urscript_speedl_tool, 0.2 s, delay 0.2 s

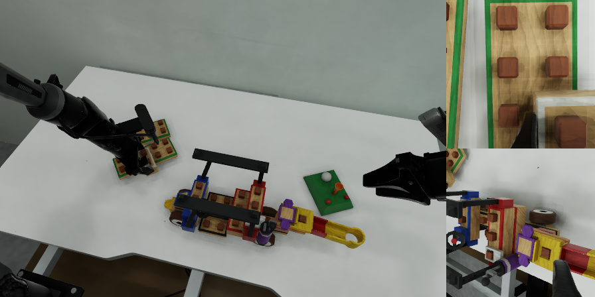R 262 417 219, -59 76 26, 78 62 -8, 36. L -198 584 375, 30 94 15, 46 -1 -89, 63. Camera 643, 0 82 57, 100 0 0

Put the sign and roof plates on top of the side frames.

speedl(in_tool([0.000, 0.000, 0.000, 0.00, 0.00, 0.00]), a=5) # right
rq_move(164) # right
speedl(in_tool([0.026, -0.137, -0.027, -0.01, 0.03, 0.08]), a=5) # left
rq_move(197) # left
